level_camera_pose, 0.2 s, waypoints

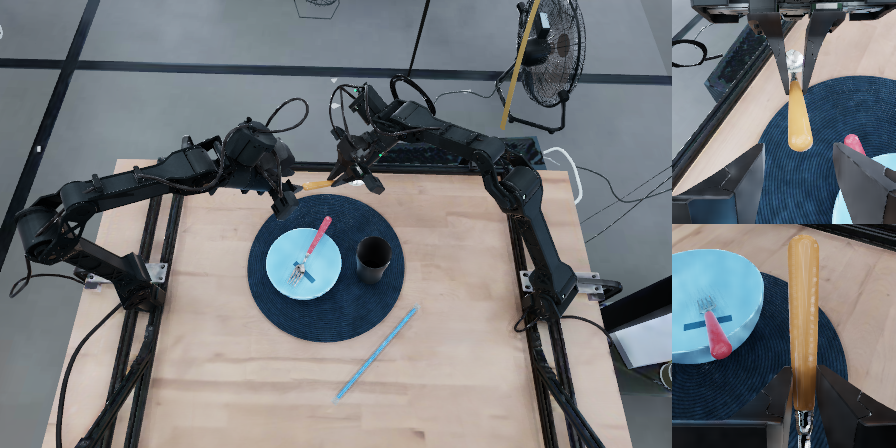R 7 897 537, -72 57 -39, -48 0 88, 12. L -79 828 494, 62 71 33, 47 0 -88, 39. Camera 1034, 1 90 43, 100 -1 0
R502724384428557461452500588012 L480707374562571533547500412039

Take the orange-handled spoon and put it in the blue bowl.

R502724384428557461452500588000 L480707374562571533547500412040
